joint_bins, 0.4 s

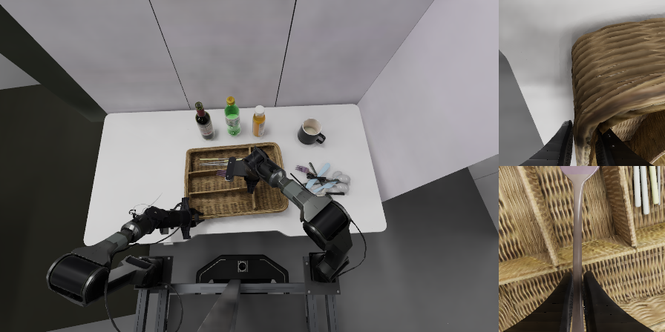R joints 40 111 -83 -2 62 -40, 312 -56 125, 9 7 -99, 98 -17 8, 7. L joints -21 81 -19 -68 28 -52, 175 140 68, 15 -52 -84, 99 7 13, 17. Camera 29 -39 1012, 35 -1 -94, -2 -100 1

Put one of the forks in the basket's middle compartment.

145 160 77 125 142 125 0 128 128 128 128 128 128 19
